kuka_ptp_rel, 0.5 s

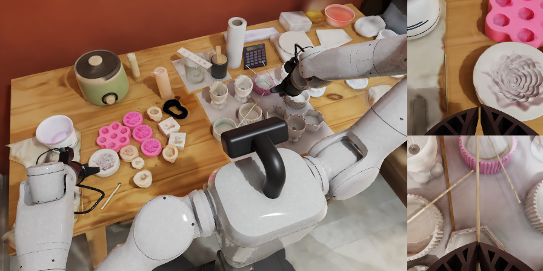R joints -98 58 78 -127 155 18 -14, 381 -312 140, 43 -2 -90, -7 -100 -1, 2. L joints 159 -30 -159 -126 -76 57 -5, 340 417 99, 58 -9 -81, -17 -99 0, 12. Camera -187 190 931, 52 -18 -83, -33 -94 0

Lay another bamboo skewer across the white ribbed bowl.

R: PTP_REL {A1 -2.55, A2 -7.27, A3 3.19, A4 4.80, A5 20.91, A6 -9.44, A7 -23.94}
R: GRIP(0.0)
L: PTP_REL {A1 2.29, A2 -3.27, A3 2.40, A4 2.66, A5 3.84, A6 -4.84, A7 -1.67}
L: GRIP(12.3)
